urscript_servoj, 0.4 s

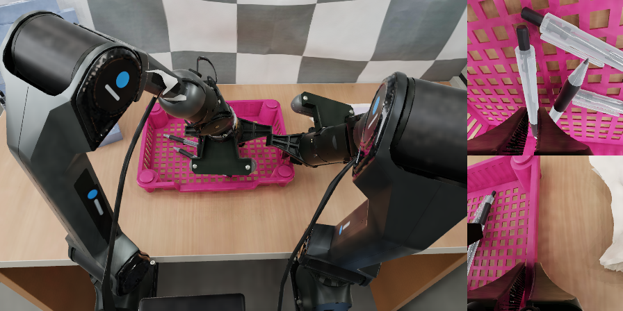R joints -21 78 -18 66 31 -73, 239 -132 43, 50 34 -80, 4 -93 -37, 7. L joints -37 95 -37 35 9 118, 290 -25 27, 46 -23 -86, 16 97 -17, 9. Camera -192 1 581, 62 -3 -78, -2 -100 2
servoj([-0.3602, 1.3637, -0.3185, 1.1533, 0.5349, -1.2786]) # right
rq_move(237) # right
servoj([-0.6464, 1.6632, -0.6511, 0.6183, 0.1526, 2.0646]) # left
rq_move(232) # left

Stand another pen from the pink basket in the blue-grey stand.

servoj([-0.3612, 1.3693, -0.3180, 1.1325, 0.5410, -1.2580]) # right
rq_move(252) # right
servoj([-0.5760, 1.5768, -0.6434, 0.2949, 0.1750, 2.0839]) # left
rq_move(247) # left
